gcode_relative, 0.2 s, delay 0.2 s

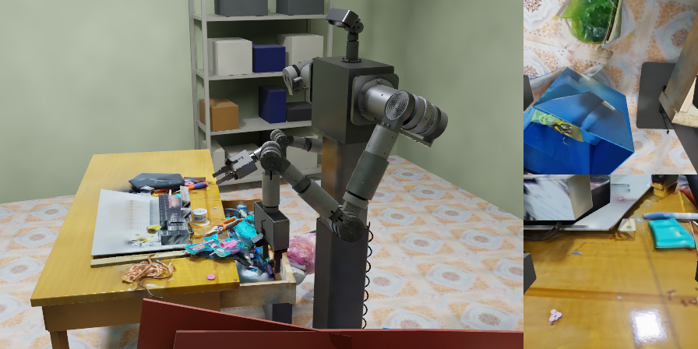R 425 -274 105, 89 -9 -44, -11 -99 -1, 80. L 458 425 104, 0 1 -100, 3 -100 -1, 80. Camera 935 1682 855, -32 -88 -34, -94 34 0

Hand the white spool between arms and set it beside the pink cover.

T1 G91 G1 X13.9 Y46.5 Z-12.4 A1.8 B2.6 C0.5 S80.0
